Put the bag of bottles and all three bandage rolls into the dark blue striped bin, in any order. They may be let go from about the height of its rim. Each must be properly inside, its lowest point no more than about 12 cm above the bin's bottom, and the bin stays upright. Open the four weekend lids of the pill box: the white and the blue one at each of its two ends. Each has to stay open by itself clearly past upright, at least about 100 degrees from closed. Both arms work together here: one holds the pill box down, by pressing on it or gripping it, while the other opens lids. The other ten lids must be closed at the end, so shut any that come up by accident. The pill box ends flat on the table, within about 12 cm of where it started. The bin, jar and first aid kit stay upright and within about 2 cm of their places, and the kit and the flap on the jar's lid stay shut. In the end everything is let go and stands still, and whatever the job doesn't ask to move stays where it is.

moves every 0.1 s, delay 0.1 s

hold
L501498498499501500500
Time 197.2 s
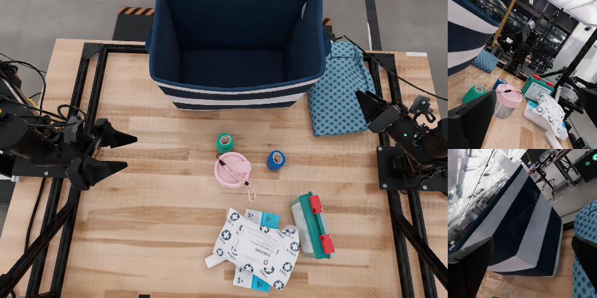C572 R581650336438504579560567544080 L450648298600492499495449414080

L503496496498502501500
L504494494496502502500
L506494491495503503500
L508494489494504504500
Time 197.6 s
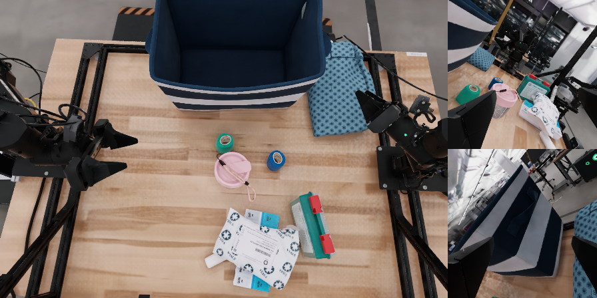C572 R581650336438504579560567544080 L451646296600494497494446416080

L510493487493504505500
L512493484493505505500
L515494481492505506500
L519496479490505507500
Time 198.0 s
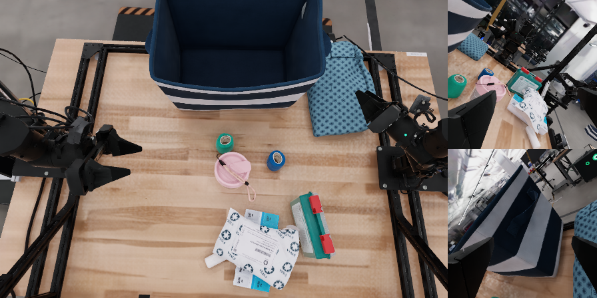C572 R581650336438504579560567544080 L455643290600500491493437422080

L522499477489504509500
L525502476489504510500
L527506474488504510500
L530510474488503511500
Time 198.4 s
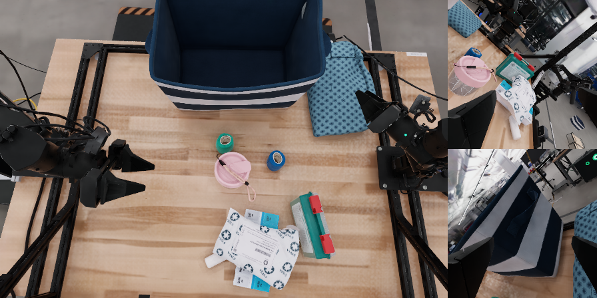C572 R581650336438504579560567544080 L463643281598512485498427432080

L532514474487503511500
L533519475486502512500
L533524476486501513500
L533528477487501513500
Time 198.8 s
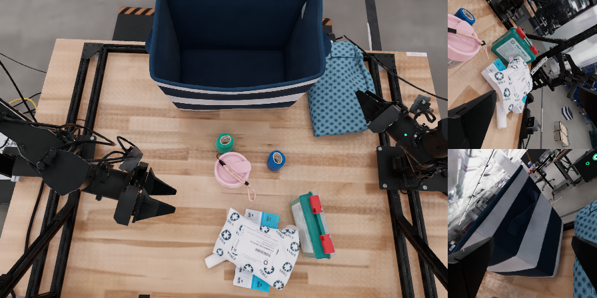C572 R581650336438504579560567544080 L475649270594526478510417446080

L532531480488500513500
L530534482488500512500
L528535485488499512500
L525536488489498512500
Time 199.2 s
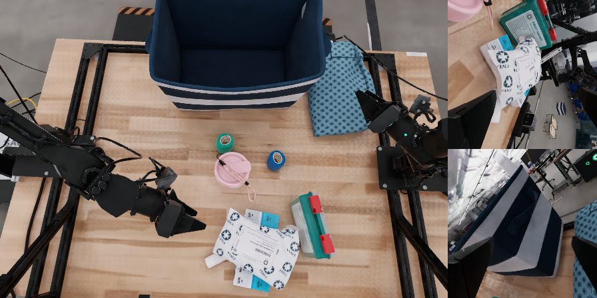C572 R581650336438504579560567544080 L487662262589538474526412460080

L523534490490498511500
L519533492491498510500
L515529494492499508500
L511524495494499507500
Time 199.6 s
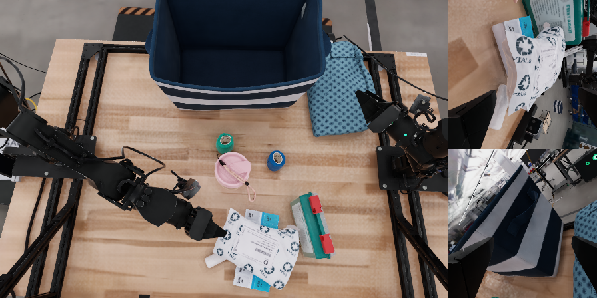C572 R581650336438504579560567544080 L496675258583548471541413473080

L508517498495499505500
L505511499497499503500
L502506500
hold
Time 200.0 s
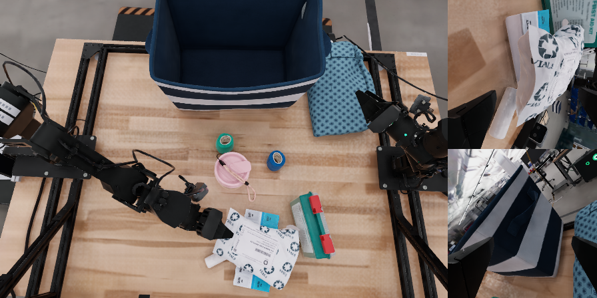C572 R581650336438504579560567544080 L499681257580551469546414479080

hold
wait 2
R499500500500499499500
R496499498501498496500
R493497496503496493500
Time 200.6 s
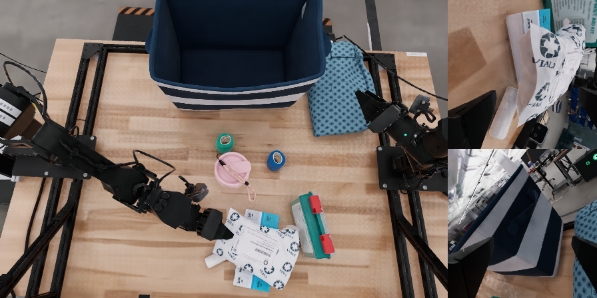C572 R580650336438504578560567544080 L499681257580551469546414479080

R489496494505494489500
R485495492506491485500
R481496489506489482500
R478498487506487479500
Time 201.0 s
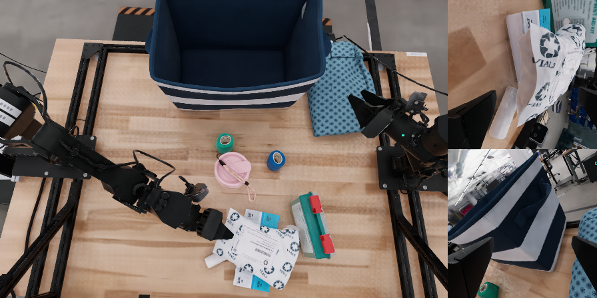C572 R576648333432511572566553554080 L499681257580551469546414479080

R474500485507486477500
R471503484507485476500
R468507481506483475500
R468512481505482475500
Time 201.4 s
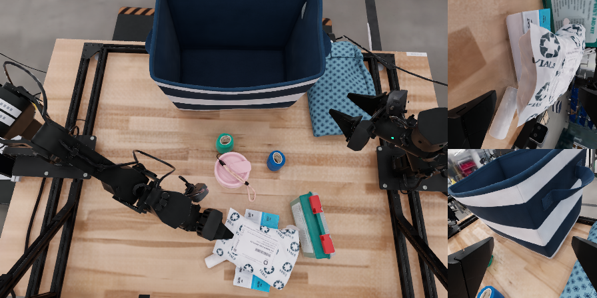C572 R565649328425530559566526571080 L499681257580551469546414479080

R466516480503481474500
R466520481502480474500
R467523481501480475500
R469526481500480477500
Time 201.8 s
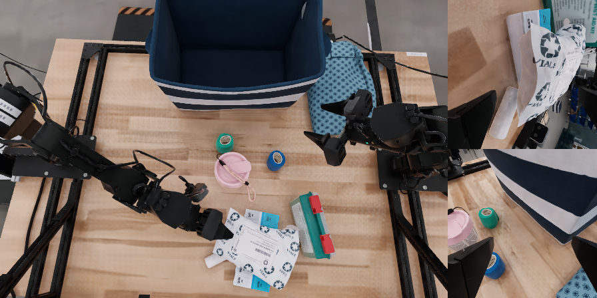C572 R551656321428557540550502587080 L499681257580551469546414479080

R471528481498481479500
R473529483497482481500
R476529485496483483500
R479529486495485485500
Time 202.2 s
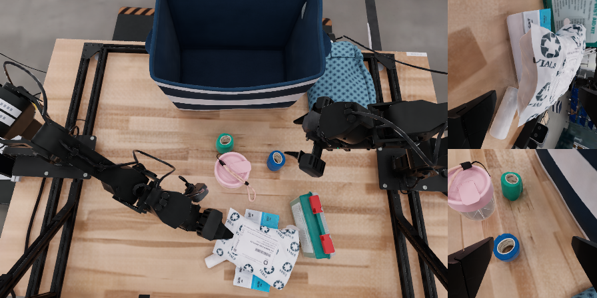C572 R540667315440577519525495597080 L499681257580551469546414479080

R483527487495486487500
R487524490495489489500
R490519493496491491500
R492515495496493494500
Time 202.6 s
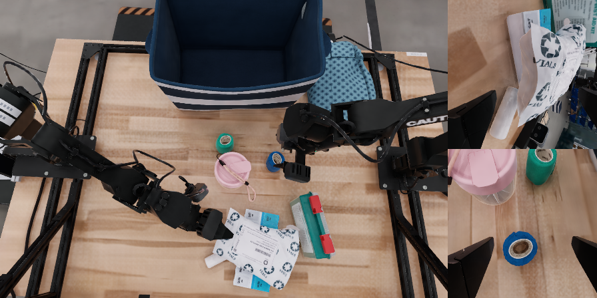C572 R533677311452588503507500600080 L499681257580551469546414479080

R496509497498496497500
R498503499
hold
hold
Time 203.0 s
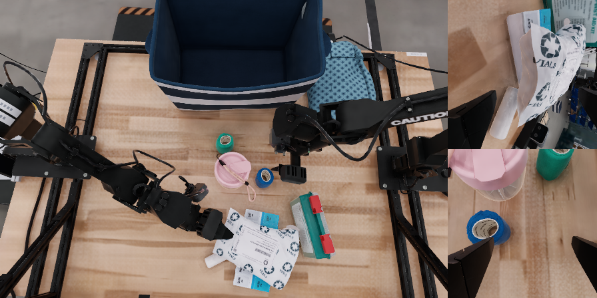C572 R531680310455590498502503600080 L499681257580551469546414479080

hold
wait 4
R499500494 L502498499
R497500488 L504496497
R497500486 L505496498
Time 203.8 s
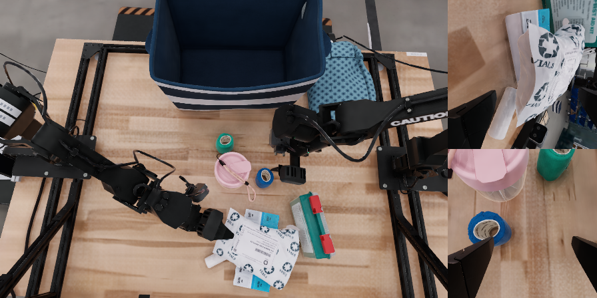C572 R531680309456590499503503600080 L499680257580551469546414479080

R497500486 L505499498
R497501486 L506500498
R497501485 L505501498
R497501485499500499500 L505500498
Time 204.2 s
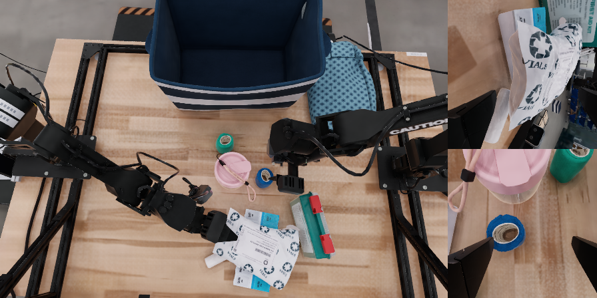C572 R530680303456590499503503600080 L501680256580551469546414479080

R497501485 L505500497
R497500488 L505501498
R497505493 L504503498
R498509496 L503502498
